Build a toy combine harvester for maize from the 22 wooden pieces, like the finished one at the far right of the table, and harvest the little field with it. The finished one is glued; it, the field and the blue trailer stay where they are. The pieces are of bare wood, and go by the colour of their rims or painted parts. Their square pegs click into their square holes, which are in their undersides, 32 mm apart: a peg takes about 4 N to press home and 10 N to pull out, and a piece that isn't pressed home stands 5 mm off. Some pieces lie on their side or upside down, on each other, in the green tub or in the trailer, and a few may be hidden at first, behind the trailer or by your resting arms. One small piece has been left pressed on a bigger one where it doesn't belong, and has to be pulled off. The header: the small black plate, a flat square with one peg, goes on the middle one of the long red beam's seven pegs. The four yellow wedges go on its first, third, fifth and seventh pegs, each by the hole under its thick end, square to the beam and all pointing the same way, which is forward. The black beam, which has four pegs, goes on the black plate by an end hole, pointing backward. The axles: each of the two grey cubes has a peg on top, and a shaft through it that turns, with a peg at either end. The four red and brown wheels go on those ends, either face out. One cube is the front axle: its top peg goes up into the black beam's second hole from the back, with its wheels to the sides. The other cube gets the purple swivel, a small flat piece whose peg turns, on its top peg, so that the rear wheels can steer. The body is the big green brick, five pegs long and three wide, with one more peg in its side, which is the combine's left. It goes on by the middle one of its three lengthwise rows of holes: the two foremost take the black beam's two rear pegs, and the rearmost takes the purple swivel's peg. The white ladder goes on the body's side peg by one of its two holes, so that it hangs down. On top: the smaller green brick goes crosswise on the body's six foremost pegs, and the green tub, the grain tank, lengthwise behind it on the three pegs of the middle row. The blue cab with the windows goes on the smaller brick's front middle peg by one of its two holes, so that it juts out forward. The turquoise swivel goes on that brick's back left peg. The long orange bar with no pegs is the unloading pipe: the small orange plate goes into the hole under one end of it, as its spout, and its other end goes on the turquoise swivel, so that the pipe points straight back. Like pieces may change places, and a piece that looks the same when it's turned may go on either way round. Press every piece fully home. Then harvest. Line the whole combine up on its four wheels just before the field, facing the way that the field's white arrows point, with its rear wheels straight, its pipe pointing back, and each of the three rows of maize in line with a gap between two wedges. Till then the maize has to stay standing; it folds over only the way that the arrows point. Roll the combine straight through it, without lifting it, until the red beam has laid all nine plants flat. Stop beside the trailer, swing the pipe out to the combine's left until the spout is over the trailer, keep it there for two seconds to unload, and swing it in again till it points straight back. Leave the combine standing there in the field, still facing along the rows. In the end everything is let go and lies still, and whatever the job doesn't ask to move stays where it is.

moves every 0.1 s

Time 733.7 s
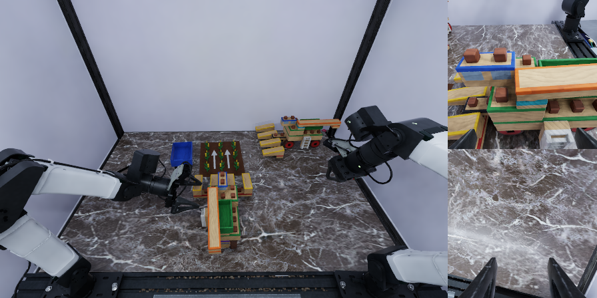C540 R580616356489591539596499527043 L478632352594534498499498400087

L518497513502497500500
L518495515503496499500
L518494515503496499500
L518495514503496499500
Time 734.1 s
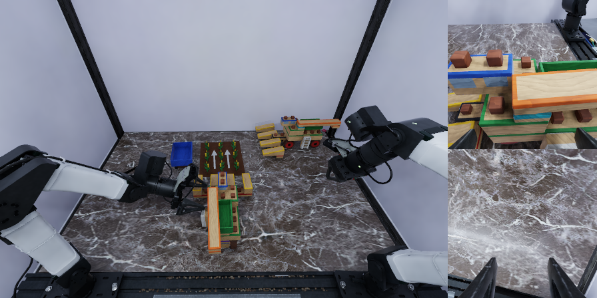C540 R580616356489591539596499527043 L482634352594535497498498400087

L518496514502496499500
L517498512502495499500
L515500510502495498500
L511499510502495498500
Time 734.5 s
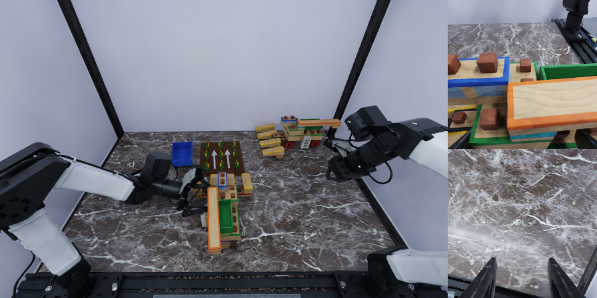C540 R580616356489591539596499527043 L486635351594535497498499400087

L507497511502495499500
L504497511501495499500
L503497510501496500500
L502497509501496500500
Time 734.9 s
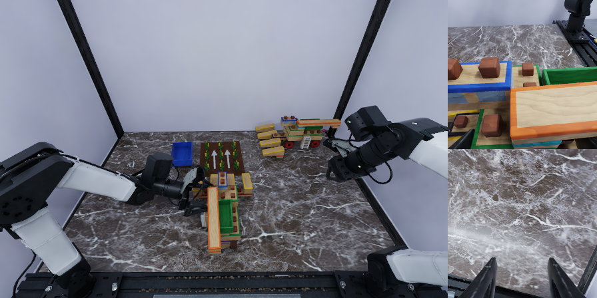C540 R580616356489591539596499527043 L487635352594534499499500400087

L502498508500496500500
L502498508500497500500
L502497506
L502497505
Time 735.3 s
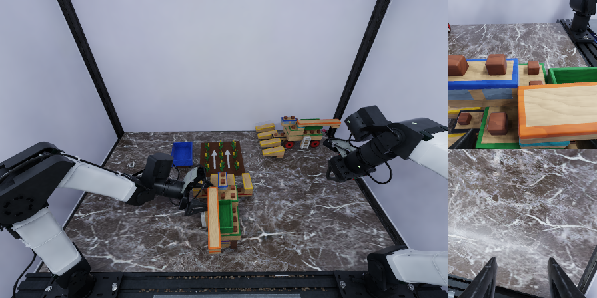C540 R580616356489591539596499527043 L487636353594535501501499400087

L502496504
L502496502
hold
hold
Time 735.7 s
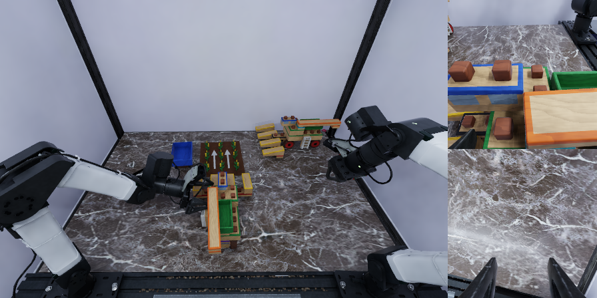C540 R580616356489591539596499527043 L487635354594534502502500400087

hold
L500500500500500500460
L500500500500500500460
L500500500500500500460
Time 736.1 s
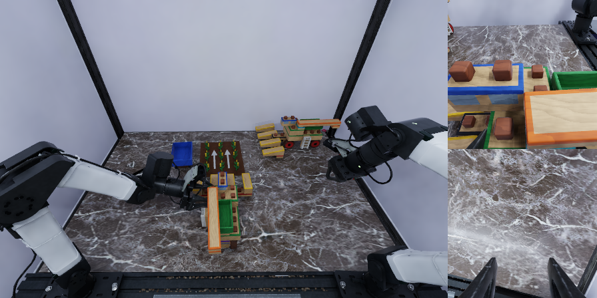C540 R580616356489591539596499527043 L487635354594534502502500400063

L500500499500500500460
L500500499500500500460
L500500499500500500460
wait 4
L499504498499500501490
L497508497497500503490
L497508501497499503490
L497507504498499503490
L497507511498499503490
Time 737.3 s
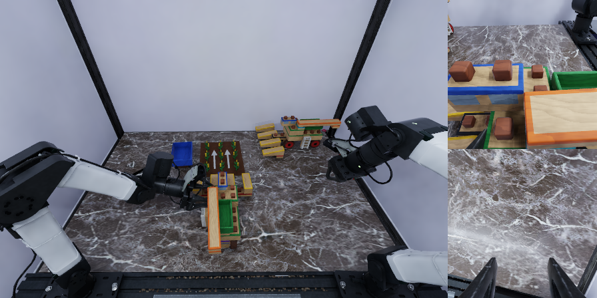C540 R580616356489591539596499527043 L487635354594534502502500400063

L496506518498499503490
L496506527498498502490
L495507531498499502490
L495507532
